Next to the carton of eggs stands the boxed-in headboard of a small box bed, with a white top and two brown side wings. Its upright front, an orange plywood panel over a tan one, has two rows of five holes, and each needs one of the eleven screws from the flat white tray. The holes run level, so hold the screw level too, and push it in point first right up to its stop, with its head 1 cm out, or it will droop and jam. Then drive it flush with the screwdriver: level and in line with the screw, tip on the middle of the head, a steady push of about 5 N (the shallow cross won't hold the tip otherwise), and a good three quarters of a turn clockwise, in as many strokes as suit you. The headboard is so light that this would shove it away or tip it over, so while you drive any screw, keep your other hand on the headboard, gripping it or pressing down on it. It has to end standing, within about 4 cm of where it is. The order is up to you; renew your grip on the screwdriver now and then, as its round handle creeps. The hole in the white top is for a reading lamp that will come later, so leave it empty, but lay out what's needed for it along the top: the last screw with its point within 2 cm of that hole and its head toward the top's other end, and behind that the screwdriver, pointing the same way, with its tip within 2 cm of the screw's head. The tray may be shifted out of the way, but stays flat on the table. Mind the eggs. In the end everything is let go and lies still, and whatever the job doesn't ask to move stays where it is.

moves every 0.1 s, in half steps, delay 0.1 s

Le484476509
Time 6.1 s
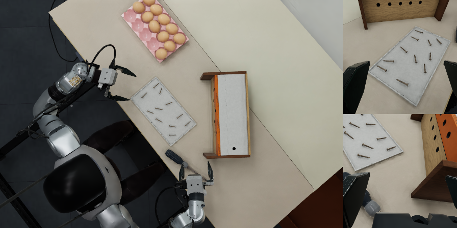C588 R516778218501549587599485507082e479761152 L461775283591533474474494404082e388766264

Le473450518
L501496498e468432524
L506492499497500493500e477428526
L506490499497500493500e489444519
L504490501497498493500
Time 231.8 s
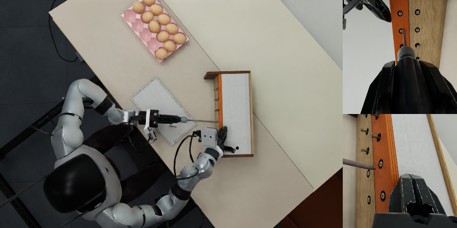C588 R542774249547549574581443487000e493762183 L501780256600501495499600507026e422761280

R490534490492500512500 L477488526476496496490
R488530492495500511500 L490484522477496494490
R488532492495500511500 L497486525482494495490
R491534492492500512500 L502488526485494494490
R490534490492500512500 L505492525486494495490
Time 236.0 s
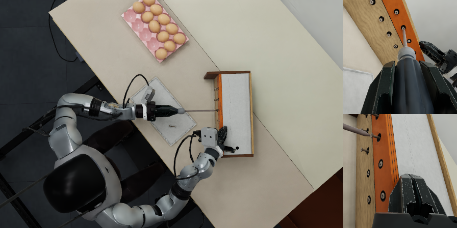C588 R542774249547549573581443487000e493762183 L499779264600502502502409459026e409773269

R488532492493500510500 L503500499
R488532492493500510500 L503500499
R490534490492500512500 Le501510488
R491534492494500513500 Le499510487
R491534492494500513500
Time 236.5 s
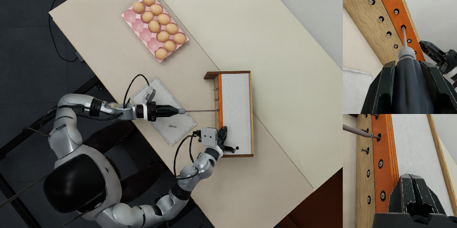C588 R542774249547549573581443487000e493762183 L500779264600502502502409458026e409773269

R488532492494500513500 L502500504
R487532494493500510500 L502500501
R487532494493500510500
R490534490492500512500
R491534492494502513500
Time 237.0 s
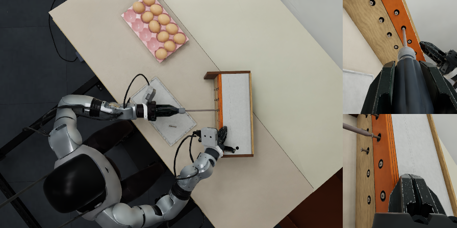C588 R542774249547549574581443487000e493762183 L500779264600502502503409458026e409774268

R491534492494502513500
R491534492492502512500
R488532492493500510500
R488532492493500510500
R488534492494500513500
R490534490494500513500
R490534490492502512500
R488534492492500512500 L503500499500498500490
R491534492492502512500 L503500499516498501490
R491534492492500512500 L503500499532498500490
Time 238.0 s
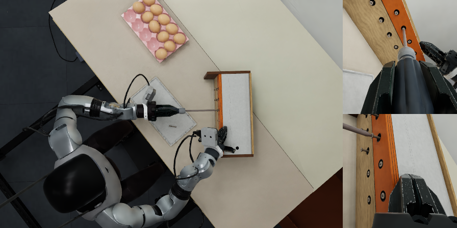C588 R542774249547549573581443487000e493762183 L500779264600502502503410457026e409774268

R490534490494500513500 L503500499556500500490
R488532492495500511500 L502500501570500500490
R488532492495500511500 L503498499587500502490e504494508
R488534492492500512500 L503498499597498501490e506492509
R488534492492500512500 L503500499604498501490
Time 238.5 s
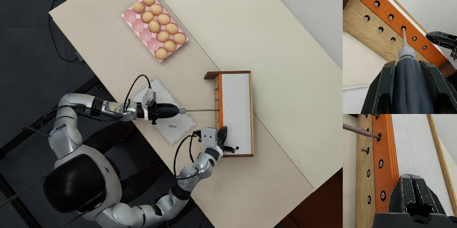C588 R542774249547549573581443487000e493762183 L500779264600501503503439421026e410773270

R490534490492500512500 L503500499605500500490
R491534492494500513500 L502500501605498500490
R491534492492500512500 L502500501605498500490
R488532492492500512500 L503498499599498501490
R488532492495500511500 L503498499595500500490
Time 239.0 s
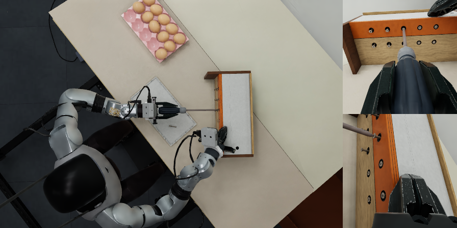C588 R542774249547549573581443487000e493762183 L501779264600500502502513401026e412770273

R488532492495500511500 L503498499590500499490
R491534492492500512500 L501498498588500500490
R488534492492500512500 L501498498585500500490
R488532492492500512500 L501498498583500499490
R488532492494500513500 L501498498579500499490
